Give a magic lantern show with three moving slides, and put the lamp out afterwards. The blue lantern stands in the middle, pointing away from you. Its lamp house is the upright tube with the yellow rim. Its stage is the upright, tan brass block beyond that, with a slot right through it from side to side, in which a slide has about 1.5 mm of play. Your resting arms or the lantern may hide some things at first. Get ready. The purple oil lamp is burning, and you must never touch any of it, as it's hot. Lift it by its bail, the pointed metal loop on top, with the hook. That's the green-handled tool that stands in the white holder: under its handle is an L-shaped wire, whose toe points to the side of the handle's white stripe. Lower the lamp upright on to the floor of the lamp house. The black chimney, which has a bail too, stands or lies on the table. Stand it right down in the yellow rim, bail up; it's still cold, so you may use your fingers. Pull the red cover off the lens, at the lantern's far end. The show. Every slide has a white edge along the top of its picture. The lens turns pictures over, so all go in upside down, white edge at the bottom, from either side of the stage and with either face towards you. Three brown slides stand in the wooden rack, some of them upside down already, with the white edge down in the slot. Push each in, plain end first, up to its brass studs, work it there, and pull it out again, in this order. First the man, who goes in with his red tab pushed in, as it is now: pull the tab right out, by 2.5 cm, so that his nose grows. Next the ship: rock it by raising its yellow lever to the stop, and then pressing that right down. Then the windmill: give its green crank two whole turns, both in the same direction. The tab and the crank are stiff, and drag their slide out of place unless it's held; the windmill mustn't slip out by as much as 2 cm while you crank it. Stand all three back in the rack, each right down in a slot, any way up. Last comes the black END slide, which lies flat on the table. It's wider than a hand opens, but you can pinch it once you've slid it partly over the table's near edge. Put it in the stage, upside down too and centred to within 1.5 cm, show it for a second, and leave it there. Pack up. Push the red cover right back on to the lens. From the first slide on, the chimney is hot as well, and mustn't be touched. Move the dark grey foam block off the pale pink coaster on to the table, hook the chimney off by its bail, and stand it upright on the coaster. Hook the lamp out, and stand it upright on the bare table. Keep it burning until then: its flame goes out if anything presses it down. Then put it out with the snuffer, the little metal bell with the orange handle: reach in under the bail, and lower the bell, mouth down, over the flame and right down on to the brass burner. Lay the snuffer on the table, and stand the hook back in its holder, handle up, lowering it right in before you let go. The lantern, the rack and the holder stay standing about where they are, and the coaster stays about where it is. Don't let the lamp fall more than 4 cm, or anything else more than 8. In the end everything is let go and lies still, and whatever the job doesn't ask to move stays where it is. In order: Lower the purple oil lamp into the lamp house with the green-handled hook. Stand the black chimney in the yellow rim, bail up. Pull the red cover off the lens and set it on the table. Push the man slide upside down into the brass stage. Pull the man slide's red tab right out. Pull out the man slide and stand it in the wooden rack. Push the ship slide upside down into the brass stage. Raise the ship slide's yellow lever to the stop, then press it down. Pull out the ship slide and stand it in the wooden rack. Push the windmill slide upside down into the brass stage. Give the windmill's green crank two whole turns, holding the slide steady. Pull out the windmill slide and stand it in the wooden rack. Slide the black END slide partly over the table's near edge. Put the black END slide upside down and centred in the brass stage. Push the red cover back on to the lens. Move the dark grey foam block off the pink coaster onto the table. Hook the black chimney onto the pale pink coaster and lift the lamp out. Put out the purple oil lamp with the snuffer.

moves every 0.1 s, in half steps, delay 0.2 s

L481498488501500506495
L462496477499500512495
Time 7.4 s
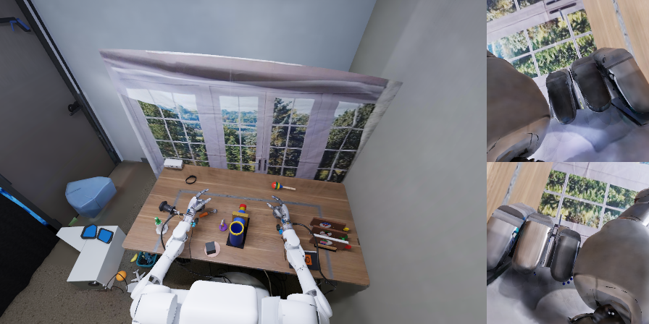C545 R554777435414490549460455420095e586753291 L460771441594490533475544586094e408753305

L422492457498498526485
L398486439499498534487
L381480435500498540481
L380478437500500540486
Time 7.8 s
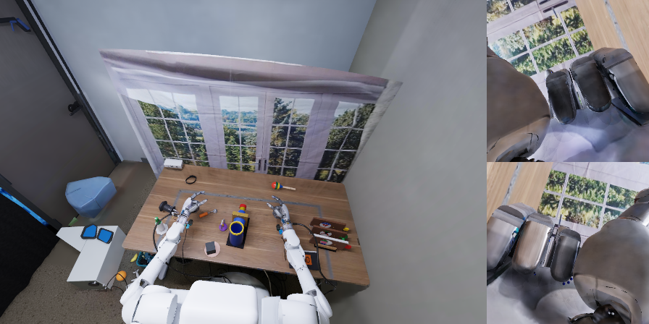C545 R554777435414490549460455420095e586753291 L450770435594501533469541586079e399749299

L376474443502500540478
L377476447504498540485
L375482447505498538490
L373492448507498535500
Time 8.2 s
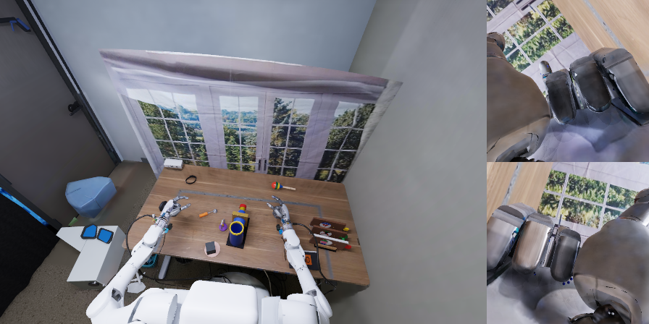C545 R554777435414490549460455420095e586753291 L426765424590525534459530586048e381734287

L371512448507496530500
L373526448509494527500
L378546445508494521500
L382556445508494517500
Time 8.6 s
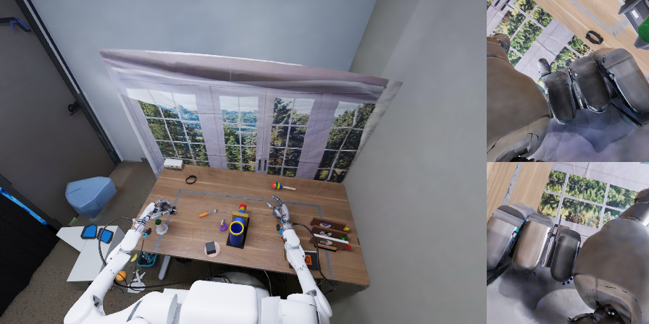C545 R554777435414490549460455420095e586753291 L402763414582543538452514587042e375724280

L395564447507492511500
L409562454509492509500
L439546468507494505500
L460530484
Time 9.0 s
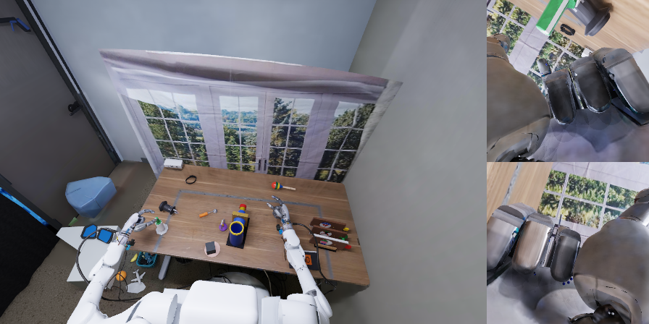C545 R554777435414490549460455420095e586753291 L381773403575550543449503586042e377728278

L484510496
L494502501
hold
hold
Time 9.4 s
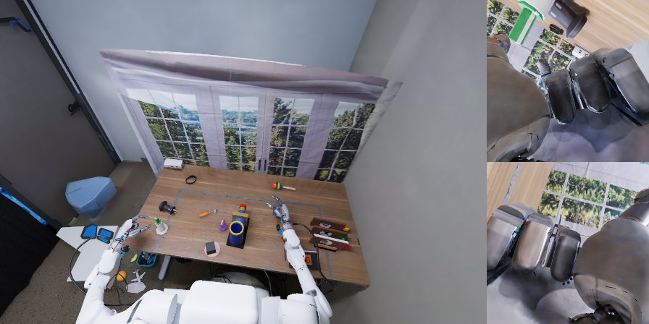C545 R554777435414490549460455420095e586753291 L373779400573550546446501584042e380733282

hold
L511506509500512502500
L522512520500524502500
L523510534504524500500
L526500542500516500500
L519492536500506500500e533496595
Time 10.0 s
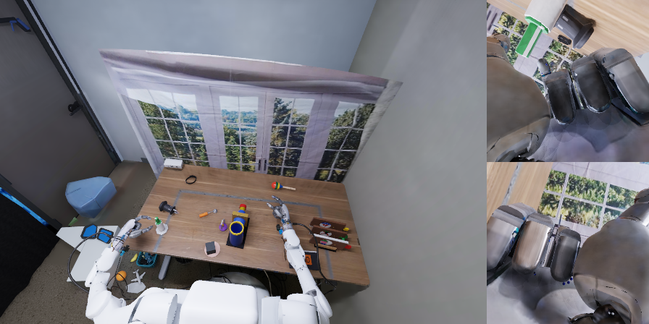C545 R554777435414490549460455420095e586753291 L377782399578552536457502590042e383736292

L508490519e517494551
L497494506e513496537
L494494505e511496535
L496496502e509494533
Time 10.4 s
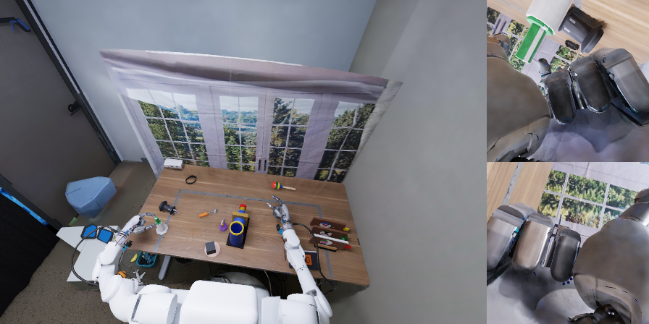C545 R554777435414490549460455420095e586753291 L380782404579552531462502593042e388738306

L496496502e509494533
Le509494531
Le509494531
Le507492530
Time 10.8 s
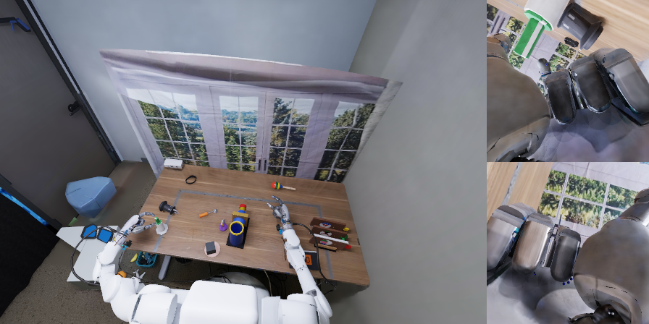C545 R554777435414490549460455420095e586753291 L379782404579552532461502592041e389738306

L506504503
L514510505
L518512504e510502517
L520516502498504500500e512502523
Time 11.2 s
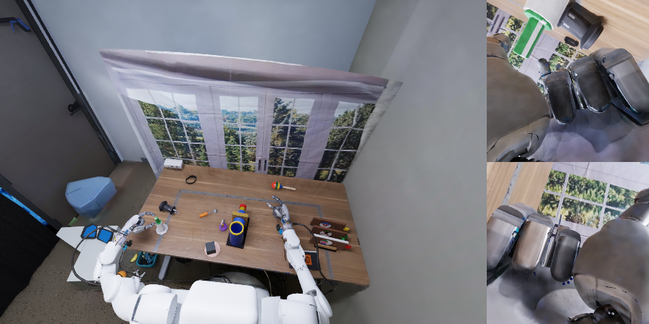C545 R554777435414490549460455420095e586753291 L380781405579551533461501592041e389738307

L508506501502500498460e511496531
L497492508504498498460e504492526
L498498502500500500487e501494514
L500500500500500500487
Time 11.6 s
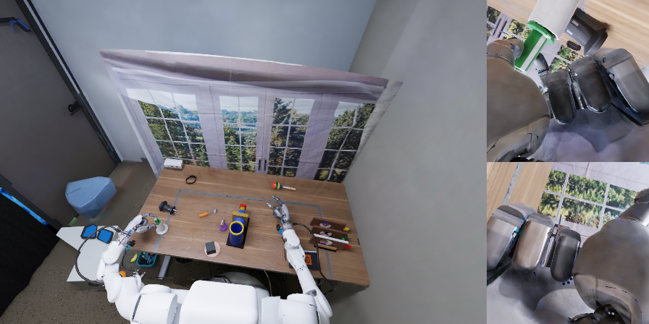C545 R554777435414490549460455420095e586753291 L383784405580551532462502593016e391739308

L500500500500500500487
L502478500
L502456500
L503428490e455486388
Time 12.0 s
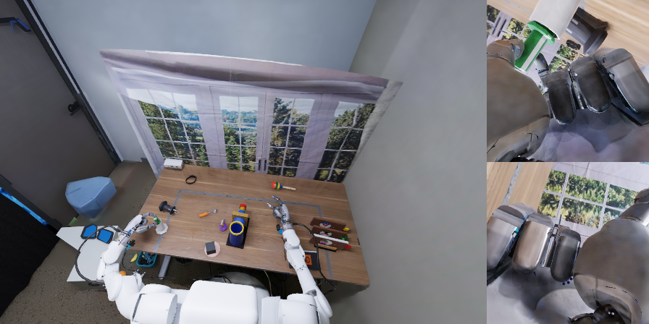C545 R554777435414490549460455420095e586753291 L383783406580551532462502592015e390739306

L503420486e451466406
L507422485496504504490
L507420487
L499446492
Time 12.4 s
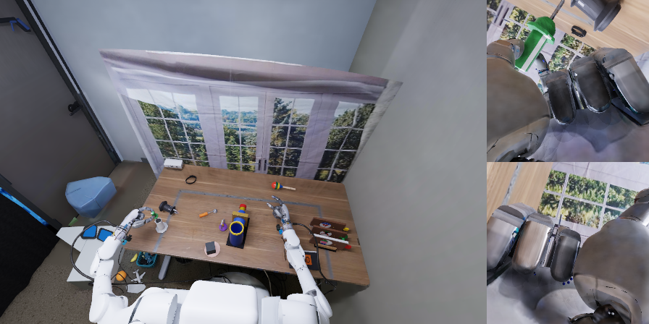C545 R554777435414490549460455420095e586753291 L382768407580550533461501592015e383737289

L499482494
L498504496
hold
hold
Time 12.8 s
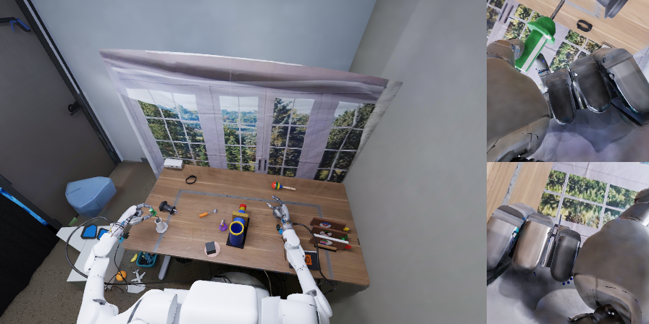C545 R554777435414490549460455420095e586753291 L383760406580551532462502592015e380733282

hold
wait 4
L518494500498504498490
L534488501495506494490
L572474501493512489490
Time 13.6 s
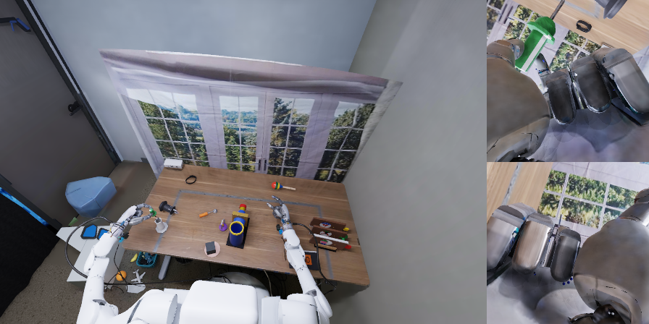C545 R554777435414490549460455420095e586753291 L383760406580551532462502593015e380733281

L600464501491516485490
L620462497491520485490
L622462493491520487490
L623466489491520489490
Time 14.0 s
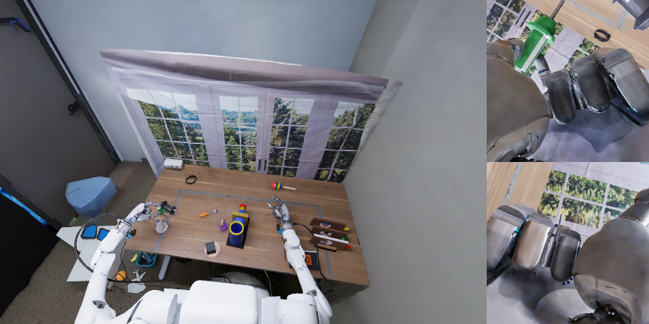C545 R554777435414490549460455420095e586753291 L398754406586545522470510595015e379731279

L623468487493520491490
L623472485495522490490
L623474485497524492490
L625478486499524494490
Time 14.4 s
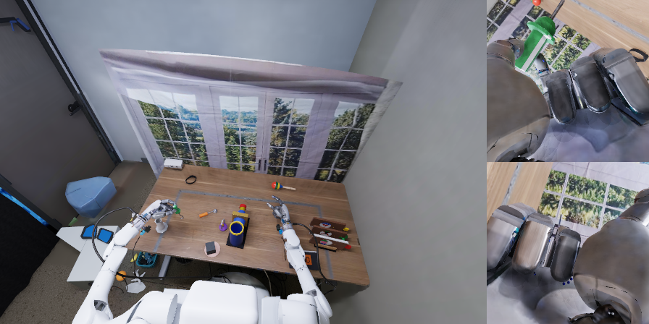C545 R554777435414490549460455420095e586753291 L421748404592539508484518597015e378730278

L627478486500526496490
L627488486502528498490
L625494488504528500490
L626508494504530504490
